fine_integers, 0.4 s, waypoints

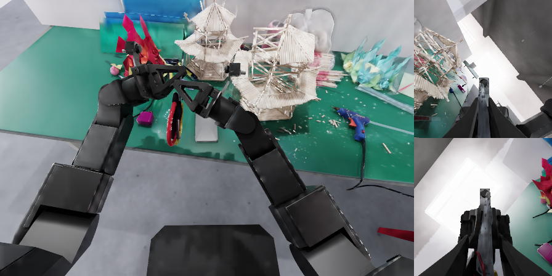R 534 84 241, 46 86 23, 61 -11 -78, 37. L 562 83 259, 19 -94 29, -61 12 79, 12. Base. Camera 217 26 550, 50 0 -87, -1 -100 0
53424,8373,24099,-13948,-996,-9476,3746,56197,8328,25942,12817,-2622,6950,1225,0,0,0

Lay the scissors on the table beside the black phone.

52596,7936,24285,-13870,-1076,-9541,4164,56197,8328,25942,12817,-2622,6950,0,0,-1,-6
